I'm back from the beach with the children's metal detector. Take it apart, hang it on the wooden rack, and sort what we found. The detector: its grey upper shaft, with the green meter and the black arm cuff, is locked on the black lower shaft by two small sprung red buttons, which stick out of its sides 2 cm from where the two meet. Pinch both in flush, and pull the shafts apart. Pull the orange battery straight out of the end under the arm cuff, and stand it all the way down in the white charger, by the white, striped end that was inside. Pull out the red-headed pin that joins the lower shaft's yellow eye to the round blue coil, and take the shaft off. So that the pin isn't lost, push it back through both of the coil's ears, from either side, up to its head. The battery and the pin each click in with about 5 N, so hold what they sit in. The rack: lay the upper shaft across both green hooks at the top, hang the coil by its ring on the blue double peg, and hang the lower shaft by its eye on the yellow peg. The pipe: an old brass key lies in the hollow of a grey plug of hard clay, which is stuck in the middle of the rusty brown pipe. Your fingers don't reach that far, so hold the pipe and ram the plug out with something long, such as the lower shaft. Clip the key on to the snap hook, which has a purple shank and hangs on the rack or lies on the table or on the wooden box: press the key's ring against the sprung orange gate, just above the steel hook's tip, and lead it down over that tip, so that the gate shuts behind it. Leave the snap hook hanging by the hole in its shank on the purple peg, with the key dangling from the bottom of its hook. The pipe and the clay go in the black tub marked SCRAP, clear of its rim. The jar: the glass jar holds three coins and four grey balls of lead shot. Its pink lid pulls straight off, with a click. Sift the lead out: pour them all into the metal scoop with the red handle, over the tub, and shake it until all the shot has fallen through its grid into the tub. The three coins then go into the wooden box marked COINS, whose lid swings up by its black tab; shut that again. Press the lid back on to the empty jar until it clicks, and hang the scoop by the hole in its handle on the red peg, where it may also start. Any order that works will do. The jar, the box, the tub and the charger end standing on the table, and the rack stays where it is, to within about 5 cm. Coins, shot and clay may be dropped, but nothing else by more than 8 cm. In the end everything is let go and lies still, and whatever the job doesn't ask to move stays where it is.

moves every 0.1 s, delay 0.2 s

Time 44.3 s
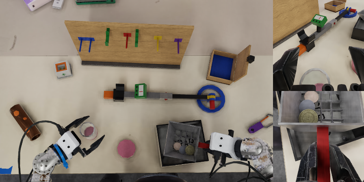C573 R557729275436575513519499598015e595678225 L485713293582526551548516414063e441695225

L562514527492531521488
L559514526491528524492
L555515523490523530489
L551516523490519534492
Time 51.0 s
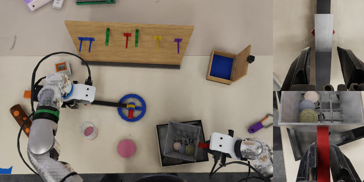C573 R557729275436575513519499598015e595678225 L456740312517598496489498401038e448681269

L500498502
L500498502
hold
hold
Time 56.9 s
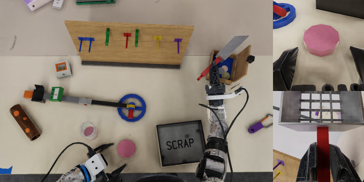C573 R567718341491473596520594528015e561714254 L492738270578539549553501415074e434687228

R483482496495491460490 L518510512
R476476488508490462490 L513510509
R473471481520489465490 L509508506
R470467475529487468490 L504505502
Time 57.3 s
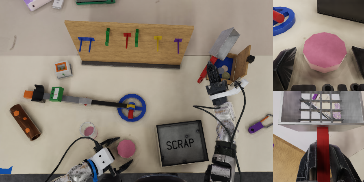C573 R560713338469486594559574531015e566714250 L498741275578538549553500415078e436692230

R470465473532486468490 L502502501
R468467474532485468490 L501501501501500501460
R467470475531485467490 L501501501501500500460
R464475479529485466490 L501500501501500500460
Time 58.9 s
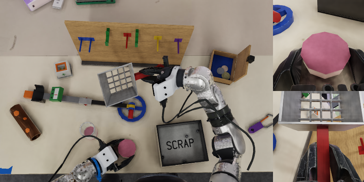C573 R503697321417551522469425559015e564691274 L499742275578538550554500416057e437694230

R472506509525492456490
R476500511527494457490
R479495514529496458490
R483492516531498459490
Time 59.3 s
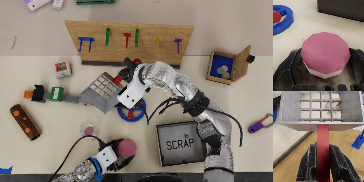C573 R490699321450580532424441528015e550678281 L499742275578538550554500416057e437694230

R486490517532499460490
R489487518534499461490
R491486518535499461490
R498489515524501476490
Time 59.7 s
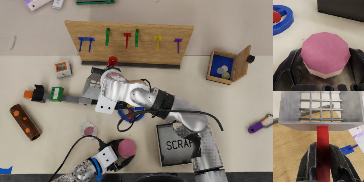C573 R481696324490575565401485502015e532668280 L499742275578538550554500416057e437694230

R504492512512504490490
R508494511504505500490
R503494506502503501490
R502494505502502502490
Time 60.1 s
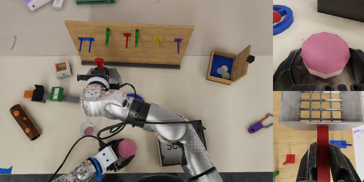C573 R481695326502566575400501501015e525665277 L499742275578538550554500416057e437694230

R501494505502502502490
R500495503
R500497502
R499498500
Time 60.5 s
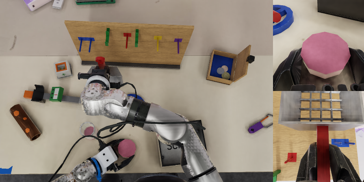C573 R481694327503564576400500503015e525665277 L499742275578538550554500416057e437694230

hold
hold
hold
hold
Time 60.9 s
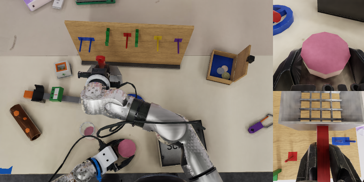C573 R481694328502564577400499503015e527666278 L499741275578538550554501416057e436690230

R510505506 L497479499503500500490
R521511512 L494458498506500500490
R529516515 L485441507513500502490
R528517514500500499490 L478437517518500502490
R526517513 L465445527518497503490
R526517514 L456452531515495503490
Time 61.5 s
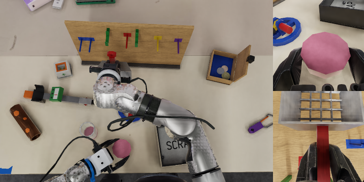C573 R492699334504564577400499506015e533668281 L491726276576537554552516416057e433677231

R519512510 L445470531509490504490
R510507505 L437485529504486505490
R501504500 L457494520501489502490
R501504499 L478496512501493501490
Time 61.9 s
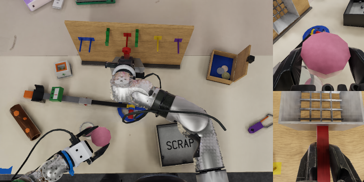C573 R498702337504564577400499506015e538670282 L475718284569537563557525422057e432665233

R500504506 L494497506
R501505514 L496497504
R502505521 L497497504
R505504526 L497497504
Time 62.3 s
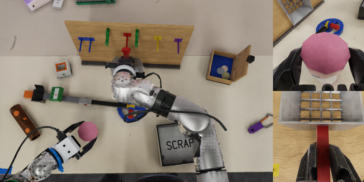C573 R497703339502564577400499503015e537670282 L470717286565537566561526425057e433663234

R504503518 L498498503
R504502509 L498498502
R503501502 L499499501
hold
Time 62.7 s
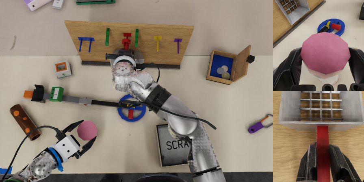C573 R498704345503565576400499504015e532669281 L470717286565537567562526426057e433663234

hold
hold
hold
hold
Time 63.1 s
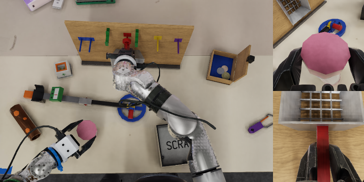C573 R498704345503565576400499504015e532669280 L470717286564537567562526426057e433663234

hold
hold
R500501501 L500509501
R500503501 L501518503499501501490
R500503500 L500517502
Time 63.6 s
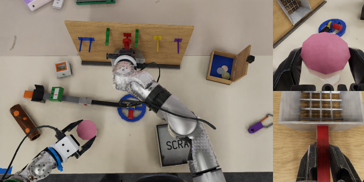C573 R498704345503564576400500504015e532669280 L470717287564536567562526426057e433664234

R499502499 L499510500498501502490
R500502499500500499520 L499509498
R501502500500501499520 L501511499
R500502500499500499516 L498510502
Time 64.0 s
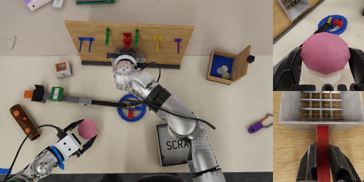C573 R498704345503564577400500505024e531669280 L470722288564537567562526426057e432669233

R499503498 L495506504498501500490
R500492484498500502500 L495504504489501493490
R500481468497500505500 L497504503481500485490
R505493463488498523500 L498505501482498485490
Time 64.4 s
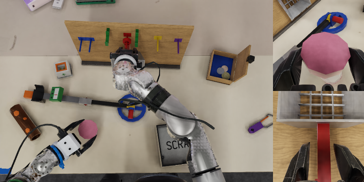C573 R500703345505564577400501506033e536669281 L469723288566539564560523424057e432671233

R509510465479497539500 L498507499487498489490
R519516476479501551500 L499507499494499495490
R520510484483504555500 L500507499497499498490
R523502491490509558500 L498509497497499500490
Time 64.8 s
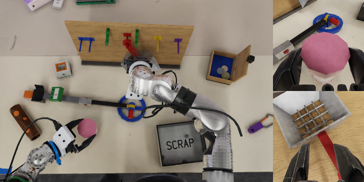C573 R511708335480576562408463515033e558676280 L469725289571538559563502422057e432673233

R528498496494513558500 L497510495496499501490
R534493500498519557500 L498508495496500501490
R538489503501522556500 L499506496497500501490
R544483507504526554500 L499506496
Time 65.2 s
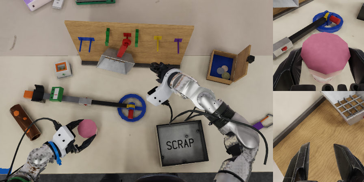C573 R524714332447558562452419535033e575689268 L469726288571539559564500423057e432674233

R550480510505529552500 L498506496
R554476511507531551500 L499503498499500500490
R557476511508532550500e497528468 L500501500500500500490
R560477509509534549500e490530471
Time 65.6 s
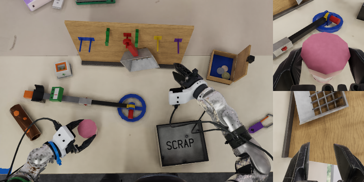C573 R538712334446528579510409539033e581698256 L469726288571539559564500423057e432674233

R564479507509535548500
R568481503510536546500
R568485500510536546500
R569491496509536545500
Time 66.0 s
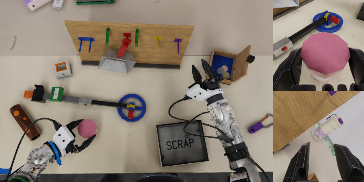C573 R559707337481494598574434510033e576708247 L469726289571539559564500423057e432674233

R570495493508536545500
R571504489506536545500
R571510487505537545500
R547507490504524529500
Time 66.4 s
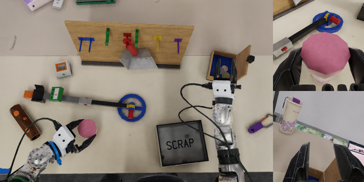C573 R579705336523488596593474474033e570713246 L469726289571539559564500423057e432674233

R524506493501512514500
R508504495500503503500
R502502497
R500501498
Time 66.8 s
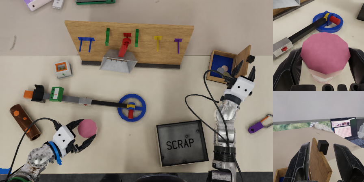C573 R591707334545493589589498454033e566714248 L469726289571539559564500423057e432674233

R500501498
R500501498
hold
hold
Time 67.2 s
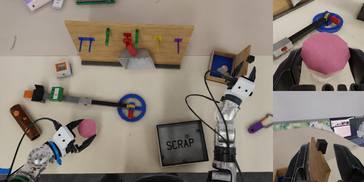C573 R591707334546494589589498454033e566714247 L469726289571539559564500423057e432674233

hold
hold
hold
hold
